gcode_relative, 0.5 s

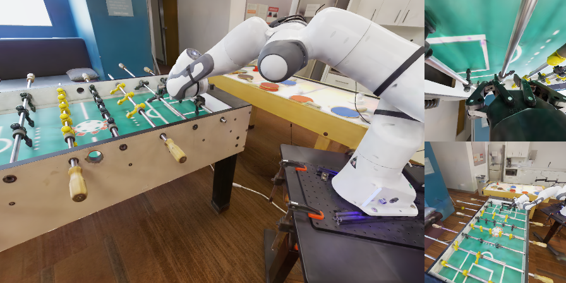R 808 -440 108, 56 -42 -72, 70 70 14, 51. Camera 417 503 484, 11 -83 -55, -98 -16 6

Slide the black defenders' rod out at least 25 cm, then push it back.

G91 G1 X7.1 Y-2.7 Z-15.8 A0.0 B0.0 C0.2 S51.3
